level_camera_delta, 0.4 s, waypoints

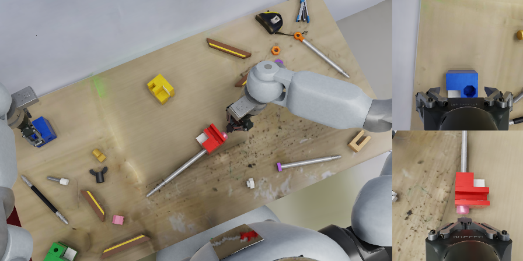R 100 1210 267, -26 94 -21, -64 0 77, 0. L -485 1182 267, 0 100 1, 52 1 -86, 92. Camera 1239, 0 98 22, 100 0 0

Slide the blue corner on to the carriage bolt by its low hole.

R500500500500500500500 L502519503500500500501
